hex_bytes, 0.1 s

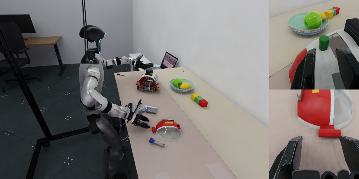R 76 552 534, 87 49 -3, 1 -9 -100, 48. L 102 447 1071, 86 21 -47, -48 0 -88, 27. Camera 587, 0 53 85, 100 0 0

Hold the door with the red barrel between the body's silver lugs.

7EA81B7F47DB7F180E66E800800800800800800AA8
